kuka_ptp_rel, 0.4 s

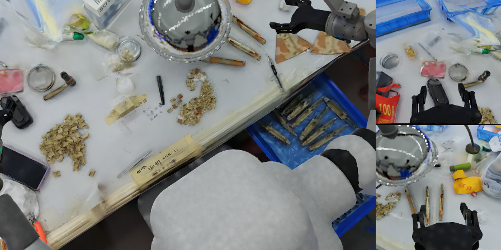R joints -26 29 45 -110 7 36 65, 361 -431 193, 75 33 -57, 39 -92 -2, 72. L joints -13 34 0 -97 -25 54 -17, 565 314 170, 77 -22 -60, -26 -96 1, 66. Camera 107 29 1121, 15 -10 -98, -55 -83 0

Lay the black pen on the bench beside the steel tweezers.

L: PTP_REL {A1 2.39, A2 -4.36, A3 2.37, A4 -5.04, A5 1.35, A6 2.78, A7 4.54}
L: GRIP(59.5)
